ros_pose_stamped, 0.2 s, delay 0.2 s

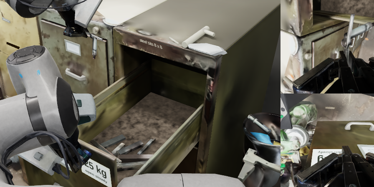R 10 -100 1364, 22 0 -98, -1 100 0, 1. L 386 197 1502, 53 14 -84, -83 -9 -54, 10. Camera -412 -583 1983, 69 48 -55, 57 -82 0
right_pose: {position: {x: 0.0096, y: -0.0999, z: 1.3642}, orientation: {x: -0.007, y: 0.994, z: 0.000, w: 0.110}}
right_gripper: {position: 0.0006}
left_pose: {position: {x: 0.3862, y: 0.1965, z: 1.5018}, orientation: {x: -0.719, y: 0.633, z: -0.160, w: 0.237}}
left_gripper: {position: 0.0098}

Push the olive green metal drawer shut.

right_pose: {position: {x: 0.0072, y: -0.0969, z: 1.3568}, orientation: {x: -0.003, y: 0.995, z: -0.001, w: 0.098}}
right_gripper: {position: 0.0000}
left_gripper: {position: 0.0004}
